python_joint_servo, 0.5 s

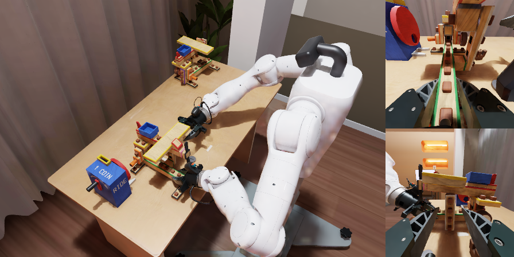R joints -30 -75 -18 -47 83 -38 49, 444 140 126, 1 100 0, 100 -1 0, 49. L joints -71 28 125 -116 -56 -7 39, 380 264 32, 87 0 -50, 0 -100 0, 31. Camera -79 816 1036, 39 -58 -71, -83 -56 0
right.servo_j([-0.523, -1.316, -0.312, -0.826, 1.443, -0.658, 0.855])
right.gripper.move(0.049)
left.servo_j([-1.245, 0.486, 2.189, -2.018, -0.978, -0.115, 0.682])
left.gripper.move(0.031)

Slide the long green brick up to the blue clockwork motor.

right.gripper.move(0.050)
left.servo_j([-1.244, 0.459, 2.177, -2.012, -1.004, -0.126, 0.664])
left.gripper.move(0.000)
